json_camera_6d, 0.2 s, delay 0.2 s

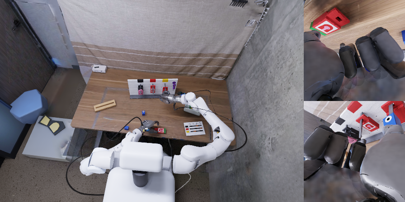R 111 -58 1408, -13 -45 89, 99 -12 9, 43, tips -25 -138 238, -22 -187 238, -4 -138 138, 19 -142 130, 32 -145 124. L 44 235 1430, 48 49 73, 6 -84 53, 52, tips -54 138 231, -52 197 232, -18 138 131, 4 142 127, 23 144 123. Camera 1394, 2 -54 -84
{"right": {"position": [0.111, -0.058, 1.408], "rotation": [-0.065, -0.888, -0.456, 0.989, -0.118, 0.088], "gripper": 0.043, "thumb": [-0.025, -0.138, 0.238], "index": [-0.022, -0.187, 0.238], "middle": [-0.004, -0.138, 0.138], "ring": [0.019, -0.142, 0.130], "little": [0.032, -0.145, 0.124]}, "left": {"position": [0.044, 0.235, 1.430], "rotation": [-0.875, 0.215, 0.434, 0.056, -0.845, 0.532], "gripper": 0.052, "thumb": [-0.054, 0.138, 0.231], "index": [-0.052, 0.197, 0.232], "middle": [-0.018, 0.138, 0.131], "ring": [0.004, 0.142, 0.127], "little": [0.023, 0.144, 0.123]}}

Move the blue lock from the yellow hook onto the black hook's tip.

{"right": {"position": [0.125, -0.045, 1.420], "rotation": [-0.069, -0.879, -0.471, 0.988, -0.124, 0.087], "gripper": 0.042, "thumb": [-0.025, -0.138, 0.238], "index": [-0.022, -0.187, 0.238], "middle": [-0.004, -0.138, 0.138], "ring": [0.019, -0.142, 0.130], "little": [0.032, -0.145, 0.124]}, "left": {"position": [0.045, 0.235, 1.430], "rotation": [-0.875, 0.215, 0.434, 0.057, -0.845, 0.532], "gripper": 0.054, "thumb": [-0.054, 0.138, 0.231], "index": [-0.052, 0.197, 0.232], "middle": [-0.018, 0.138, 0.131], "ring": [0.004, 0.142, 0.127], "little": [0.023, 0.145, 0.123]}}
